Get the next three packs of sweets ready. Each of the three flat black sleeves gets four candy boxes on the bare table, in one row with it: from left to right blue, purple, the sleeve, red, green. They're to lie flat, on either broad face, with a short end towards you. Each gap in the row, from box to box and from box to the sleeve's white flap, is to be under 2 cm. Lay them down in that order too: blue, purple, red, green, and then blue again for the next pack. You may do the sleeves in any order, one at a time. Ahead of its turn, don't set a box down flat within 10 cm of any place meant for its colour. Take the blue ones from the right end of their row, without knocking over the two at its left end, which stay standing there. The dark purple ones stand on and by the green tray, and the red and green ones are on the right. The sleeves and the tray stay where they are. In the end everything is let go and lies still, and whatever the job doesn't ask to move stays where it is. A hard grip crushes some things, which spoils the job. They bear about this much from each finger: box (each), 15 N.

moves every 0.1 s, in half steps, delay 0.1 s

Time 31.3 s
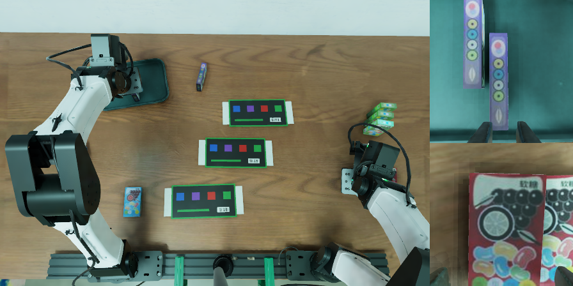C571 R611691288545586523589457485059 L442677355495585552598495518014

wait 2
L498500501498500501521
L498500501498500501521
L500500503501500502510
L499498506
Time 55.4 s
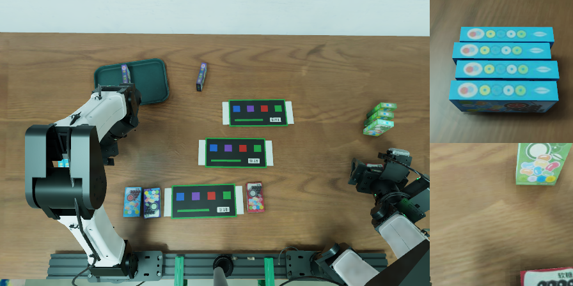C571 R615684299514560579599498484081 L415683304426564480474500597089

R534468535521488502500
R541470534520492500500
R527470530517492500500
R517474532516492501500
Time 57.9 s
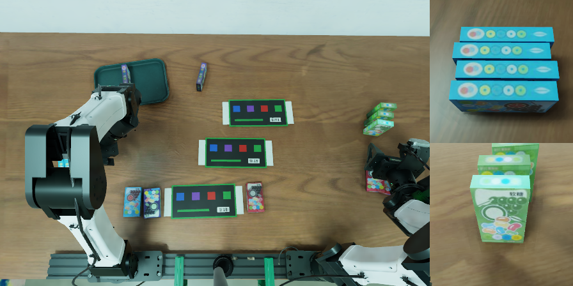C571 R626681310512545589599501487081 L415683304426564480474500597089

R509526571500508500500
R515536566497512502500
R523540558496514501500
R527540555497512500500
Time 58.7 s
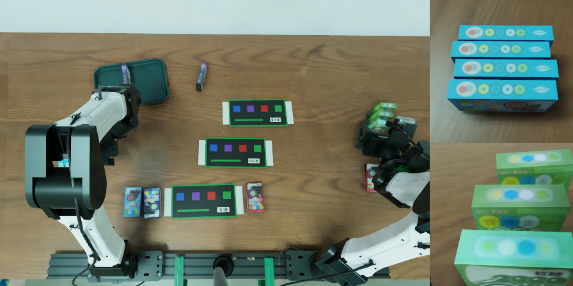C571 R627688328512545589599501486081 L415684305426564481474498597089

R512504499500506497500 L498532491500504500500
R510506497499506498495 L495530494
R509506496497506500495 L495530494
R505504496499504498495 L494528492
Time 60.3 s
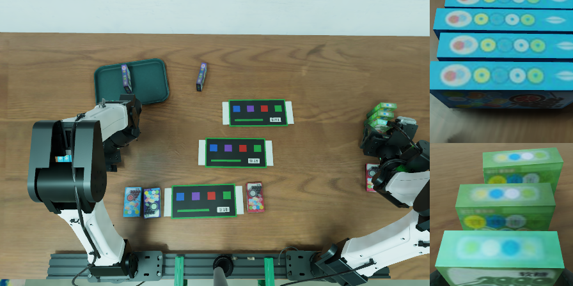C571 R628689328515545588599500483058 L414694303426565483475497597089

hold
hold
hold
R499500498500500500495
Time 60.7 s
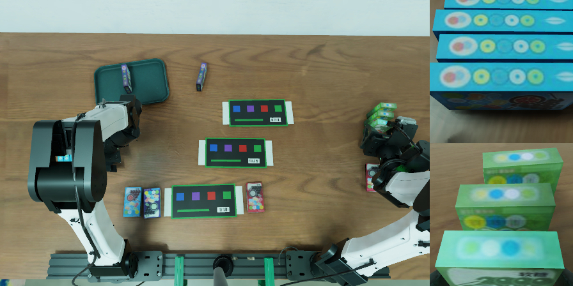C571 R628689328515545588599500483058 L414694303425564483476498597089

R499500498500500500495
R499500498498500501495
R499500498498500501495
R499500498500500500495
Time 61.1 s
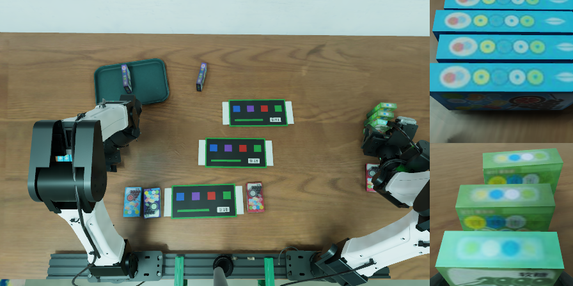C571 R628689328515545588599500483052 L413694303425564483476498597089

R499500498500500500495
R499500498500500500495
hold
hold
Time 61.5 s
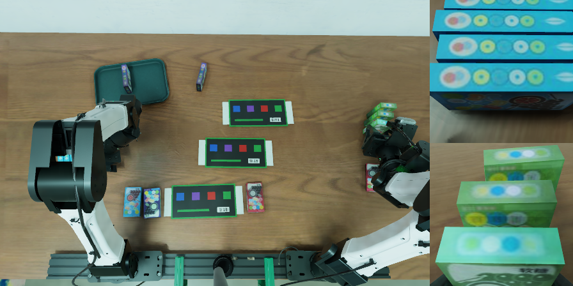C571 R628689328515545588599500483046 L413694303425564483476498597089

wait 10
L491500502
L484500502
R498482491 L478498497
R497470482 L474498492496498501500
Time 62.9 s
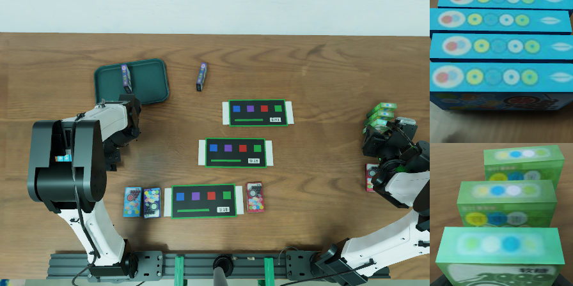C571 R628689328515545588599500483046 L413695304425565484475496597089

R498464484 L478494491494500502500
R502462489 L482494496
R501472492 L486494498
R498476494 L486494498
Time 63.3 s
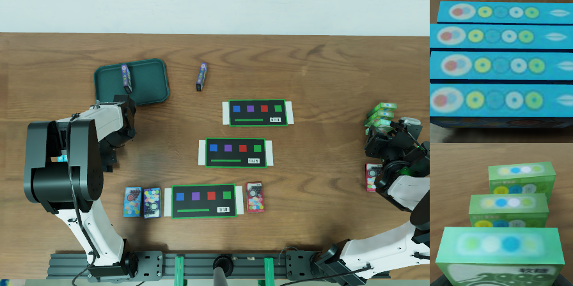C571 R627684325516545588598500482046 L410695303425564482475498597089

R498476494500496500500 L488494497497500500500
R498478494 L488494497
R499476496 L489494498
R500476497 L489494498497500500500
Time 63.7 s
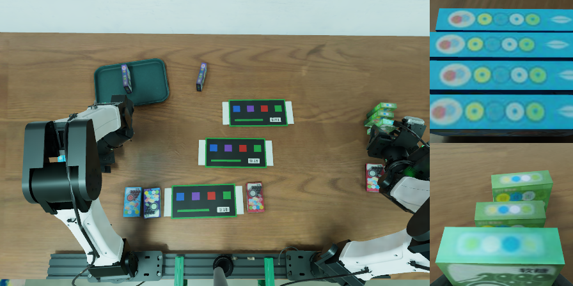C571 R627681324515546588598501483046 L409695302425564481475499597089

R500480497 L489492498
R502486499 L490492500
R501490502 L494494502
R500494500 L495492504
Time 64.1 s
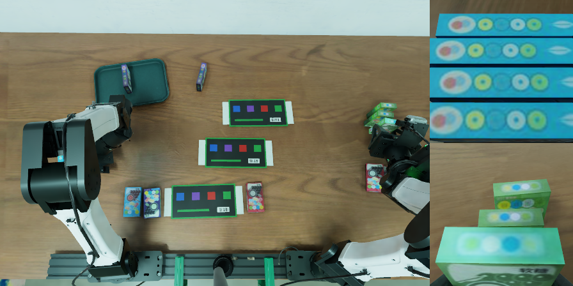C571 R627679324515545588598501483046 L408695302426564481475500597089

R503494500 L495494504
R501494502 L495494504
R501492502 L495494504
R501492502 L498494504
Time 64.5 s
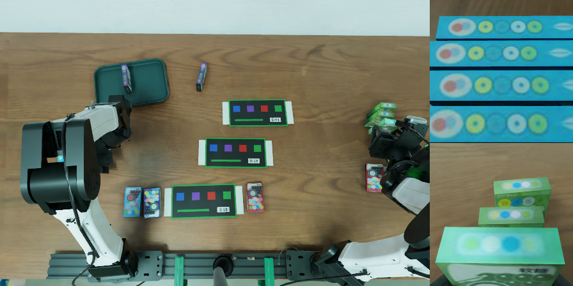C571 R627679324514546588599501483046 L408695302426564480475501597089

R502492503 L498494504
R502496503 L499494506
R502498503 L499494506
R502498503 L499494506
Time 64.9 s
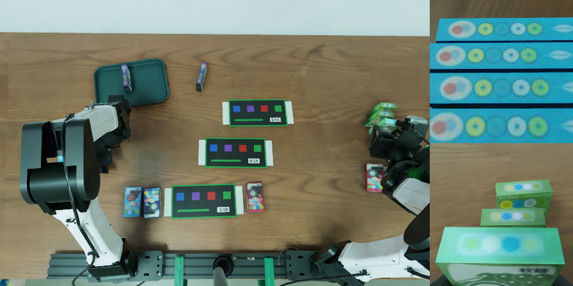C571 R627679324514545588599501484046 L408695302426564480475501597089

R502498503 L499494506
R502496503 L499494506
R479502488487500500500 L499494506
R452506473474498502500 L499494506
R438500464469498496500 L500496503
R429500463467496493500
R428516454462496493500
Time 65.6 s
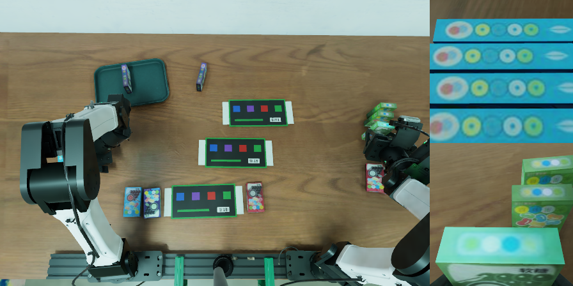C571 R619678320510558581599502486046 L408695302426564481475500597089

R429526449459498496500
R431526449459500496500
R434524449458500494500
R438520454460500493500
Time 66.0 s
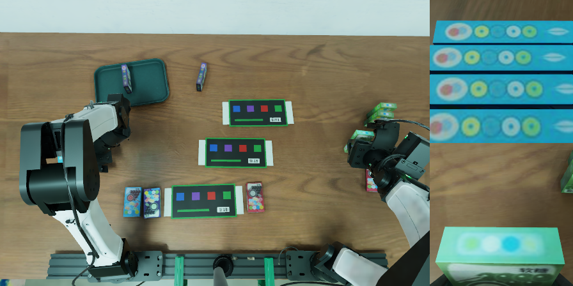C571 R604681311505575566600501491046 L408694302426564481475500597089

R443512461462502493500
R447502467464504492500
R447500467464504492500
R446502465464506492500 L500500500500500500495
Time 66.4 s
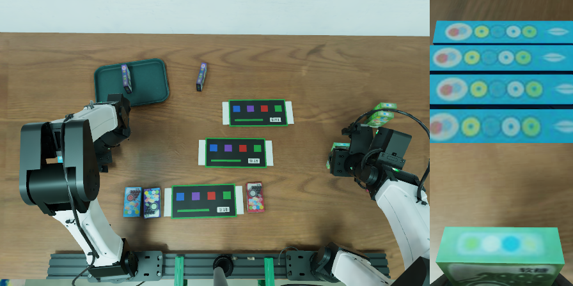C571 R591684302502590544600500497046 L408694302426564481475500597089

R445504467465506494500 L502500499500500500495
R445506467464506495500 L500500500500500500495
R442510466462506496500 L500500500500500500495
R439514463459506496500 L502502499498500501495
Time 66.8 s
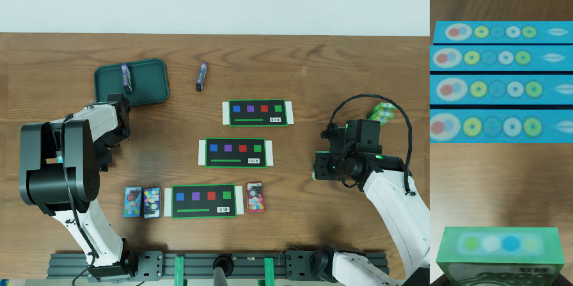C571 R579684295500597523600499501046 L408694302426564481475500597083

R438516461461506495500
R437516463461506495500
R435516461461506495500
R433516461462506496500
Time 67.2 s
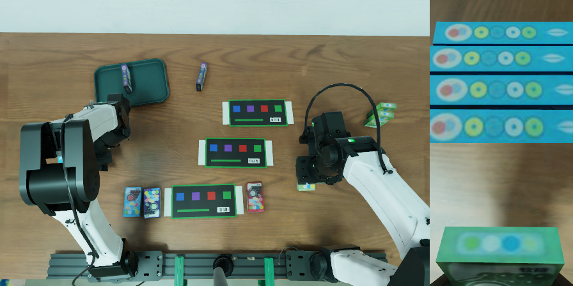C571 R567685288500600500600499504046 L407694302425564481475500597082

R430516460462506496500
R430518460463506498500 L512488503
R433522461464504499500 L525478506
R453520471474506499500 L523478508
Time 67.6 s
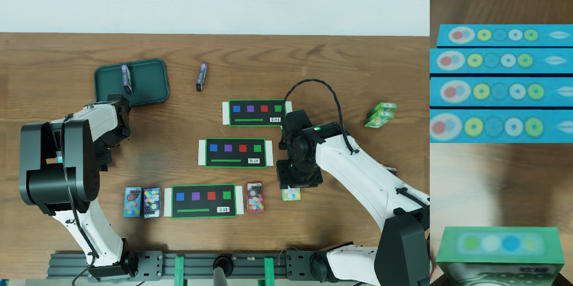C571 R556687282502598480600499506046 L408693302425563480475501597082

R464526475479506498500 L522470513
R470530477482504499500 L519462508
R473534478482502496500 L518458511506498498500
R482526483488502497500 L517468512509498498500
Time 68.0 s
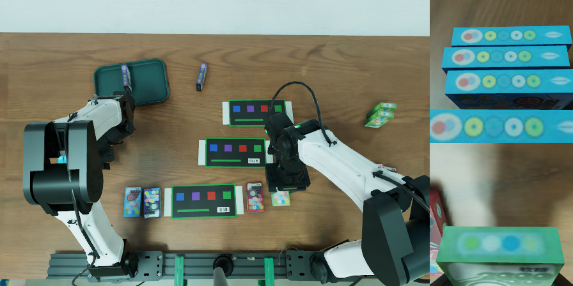C571 R550690279501595470600500505046 L411689302425562479475503597082

R488526491493502498500 L520478510508500494500
R494526495 L524484505504500489500
R497530492495500496500 L525484504504502485500
R500532487491500494500 L525484506505502484500
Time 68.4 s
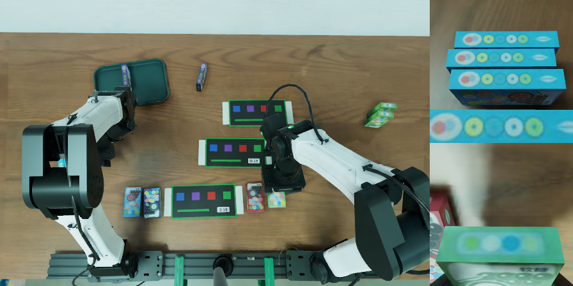C571 R548692279500595469600501504046 L412686303425563480475501597082

R502532483491500494500 L526486505505502484500
R504534482492500493500 L526488505502502483500
R504532479494500495500 L526490505500504483500
R506528475490500493500 L521494504500504487500
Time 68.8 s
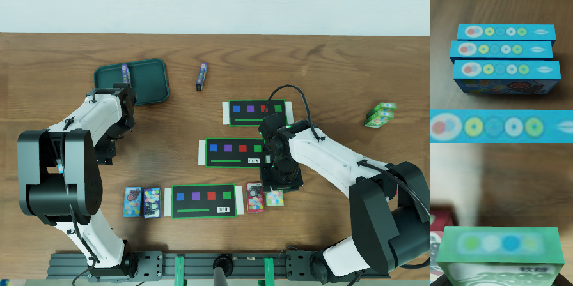C571 R548694280499595470600502504046 L415684304429568482474499597082

R508524471490500493500 L517496502500504490500
R506522475490500493500 L514496502498502491500
R506520475490500493500 L513498500500502493500
R506520475490500493500 L511496502500502493500
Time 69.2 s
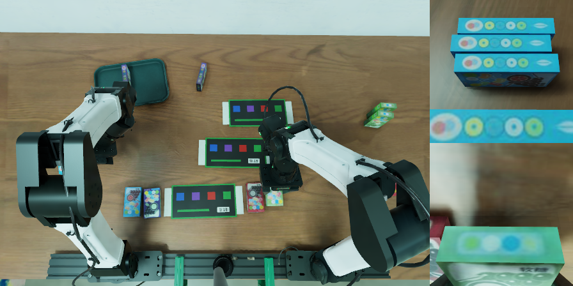C571 R548695279500595469600502504046 L416683304430570482475500597082

R507516480494500495500 L510498503
R504510489 L506498501
R504504495
hold
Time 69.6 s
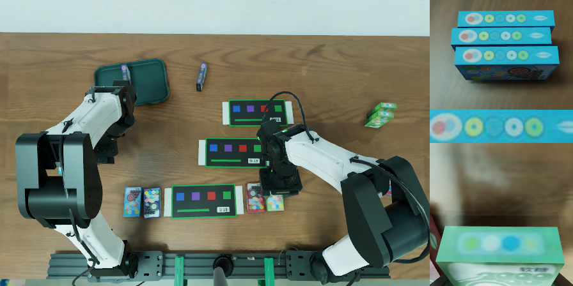C571 R548697277502594466600500504046 L417683304432571483476500597082

hold
hold
hold
R503506500 L522502503502502486500
R503512500 L546504505503506470500
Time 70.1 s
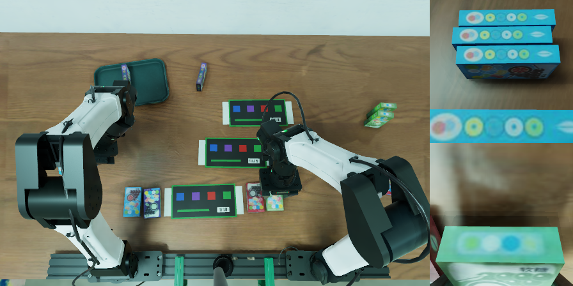C571 R548697277501594466600500504046 L417683304433572483476501597082

R503512498497500500507 L564506509506508458500
R505508496497500500507 L572508509505508451500
R501492502497500500505 L574514509504508449500
R500478507 L576516508505508446500
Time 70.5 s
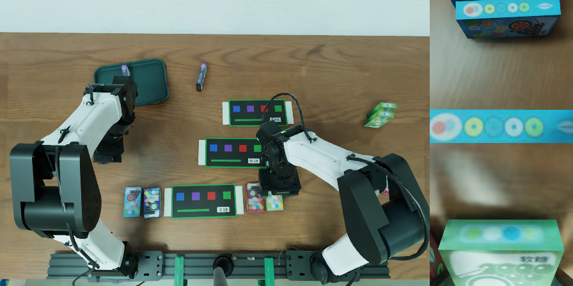C571 R548699277501594466600500504052 L426683306447584488480501598082

R497460510 L579516508503508445500
R494444519 L577514509505508444500
R500430527510500503500 L580514513506508445500
R510420530515500504500 L580514513506508445500
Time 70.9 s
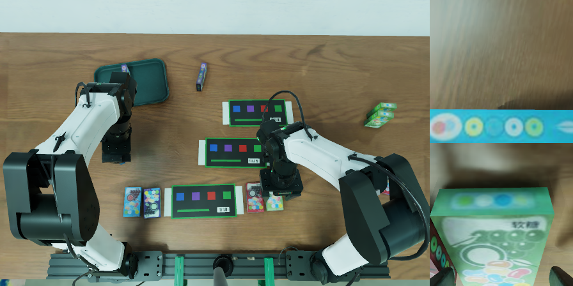C571 R549695275504592460600498504053 L437684306470595491484505599082

R535430536520500500527 L580512513506508445500
R560446540522502496527 L578512511507510442500
R579460538520502493513 L580510510507508442500
R587466535518500491500 L580510507507508442500
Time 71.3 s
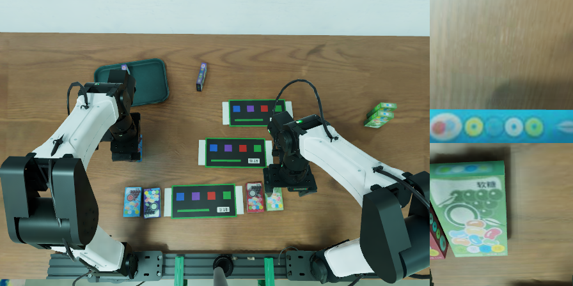C571 R555687277503593465600496501079 L449685308495600495490504599082

R590470530517498490500 L580514503504508442500
R592470526516496488500 L579516498502508443500
R593472520516496488500 L578524494499508443500
R593472517515496486500 L577532492499506443500
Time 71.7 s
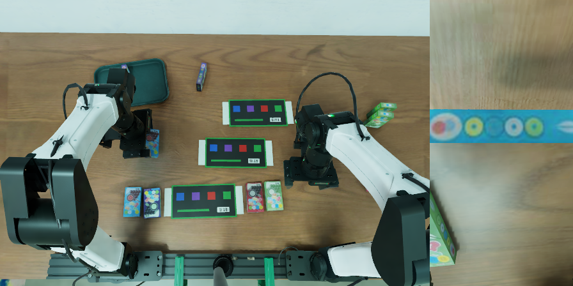C571 R568684282506596471600492496080 L460684312520598501496500600082

R595472516515494486500 L566548488495504451500
R595474516514494485500 L552562483491504459500
R596474518514496485500 L534576479487502472500
R594472519515496486500 L519582476486500481500
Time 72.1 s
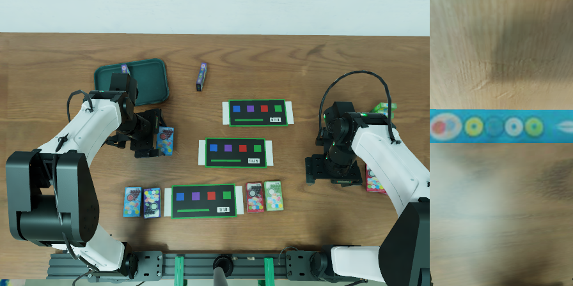C571 R582682283511596475599487493080 L469688314540592504500495600082

R594470522516496485500 L509564476486498488500
R595466526518496484500 L506546475486498491500
R596464528518496484500 L504532479490498493500
R596460530518496484500 L503530480490498493500
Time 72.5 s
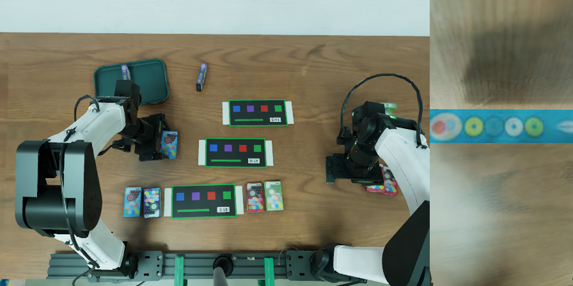C571 R595681284515597479598483490080 L471693313543590503500497600082

R570462527515494486500 L503530480490498493500
R564464525513494488500 L503530480490498493500
R562468523513496488500 L501526482491496494500
R565468523513498488500 L500516490493498498500
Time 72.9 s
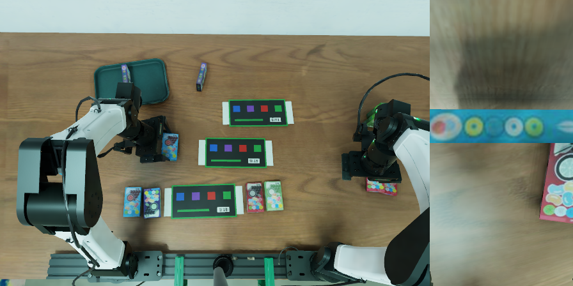C571 R605679286519597483597479489080 L471696311545589501500499600082

R553470520510498487500 L499506496
R544478519509496488500
R540486517510498490500
R538492514508500491500
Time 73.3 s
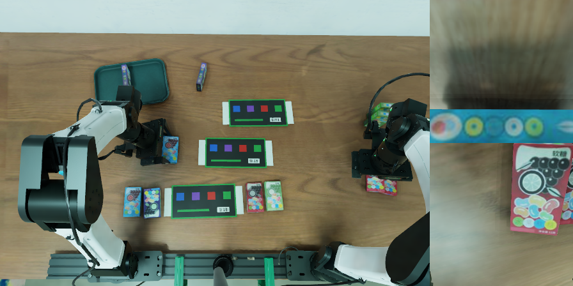C571 R611678288522597487596476488080 L471697310546589499500501600082

R533494510504500492500
R529498506502500493500
R528500504502500493500
R528502501502500493500
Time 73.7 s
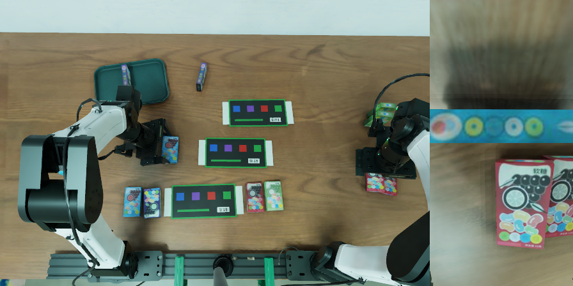C571 R614679290525596490596474487080 L471697310546589499500501600082

R523502498
R517502492
R512500493
R512498493
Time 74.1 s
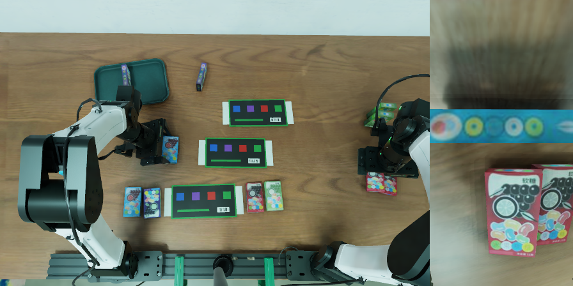C571 R616679291526596492595473487080 L471697310546589499500501600082

R512498493
R512498493
R509498496
R505498496
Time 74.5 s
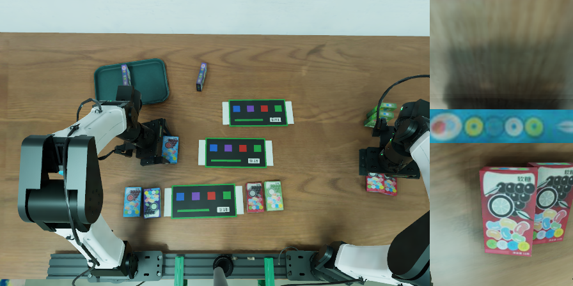C571 R617679291527596491595472487080 L471697310546589499500501600082

hold
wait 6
L498506501
L496512501
L496510498500500500508
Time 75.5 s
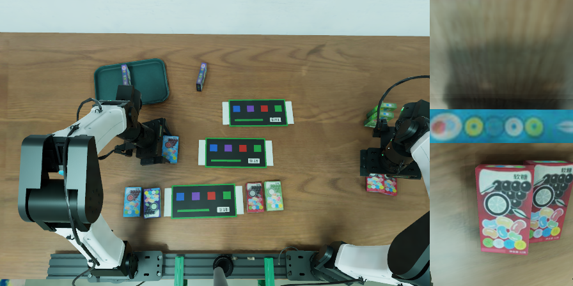C571 R617679290527596491595472487080 L471697311546589499500501600082

L497508500500500500508
L498506497500500500505
L498504497
L498504497
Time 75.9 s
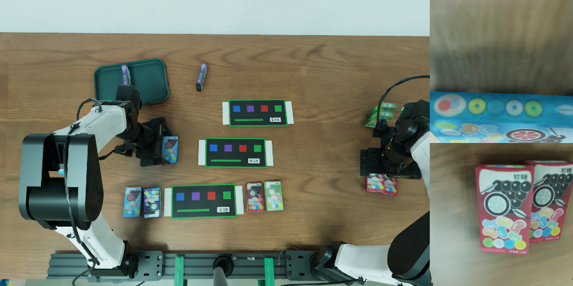C571 R617679290527596491595472487080 L471698311546589499499501600089

L499504496
L502492499
L503480500
L502462503
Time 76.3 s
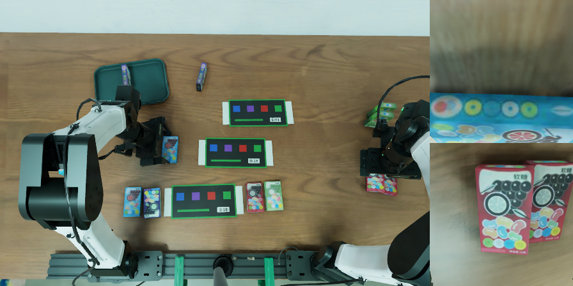C571 R617679290527596491595472487080 L471698311546589499499501600089

L502444509
L497428520508506504500
L492412529515510506500
L477420550524522512495
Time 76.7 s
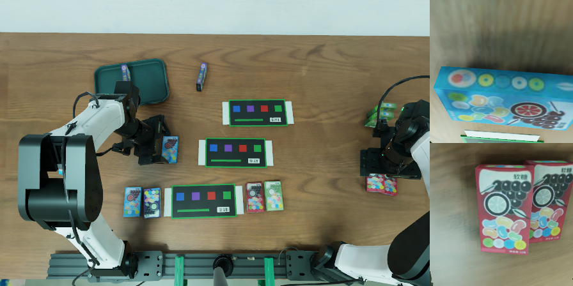C571 R617679290527596491595472487080 L470692311545589495500506600089

L466436561529534518495
L457458563530542523495
L453476558525546526495
L453492551520546527495
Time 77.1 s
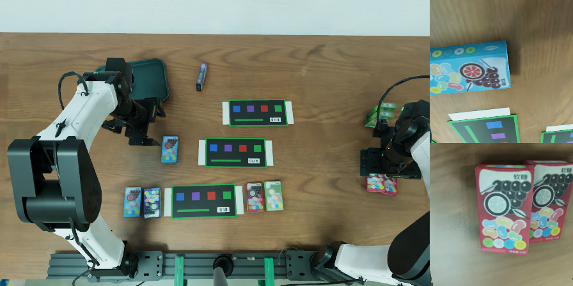C571 R617679290527596491595472487080 L466682321538592502514493599082

L453492551520548527495
L451488552522548529495
L451486552522548529495
L453486551520548530495
